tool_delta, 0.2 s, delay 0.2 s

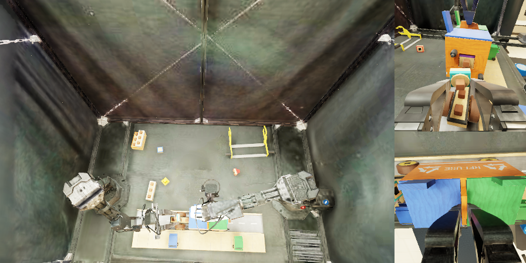R 48 1060 109, -2 100 3, 100 2 -4, 7. L -97 1135 107, 97 18 13, 14 -5 -99, 30. Camera 1240, 0 90 44, 100 0 0

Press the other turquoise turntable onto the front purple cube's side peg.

R504498486504499502493 L499511510495510506470
